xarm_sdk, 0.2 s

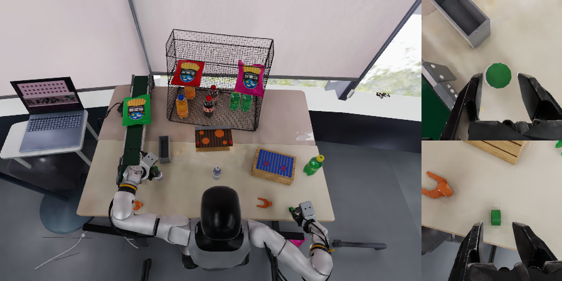R 119 -361 56, 64 15 -76, 24 -97 1, 34. L 300 279 107, 45 -33 -83, -60 -80 -1, 41. Camera -146 44 1126, 51 -2 -86, -1 -100 2
right.set_servo_cartesian([119.3, -361.4, 55.6, 179.3, -40.8, 14.1])
right.set_gripper_position(348)
left.set_servo_cartesian([300.4, 279.4, 106.6, -179.5, -34.2, -37.5])
left.set_gripper_position(426)

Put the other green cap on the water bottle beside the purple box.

right.set_servo_cartesian([119.2, -361.2, 55.4, 179.5, -40.7, 14.0])
right.set_gripper_position(359)
left.set_servo_cartesian([303.2, 280.2, 111.7, -178.5, -35.1, -38.0])
left.set_gripper_position(431)
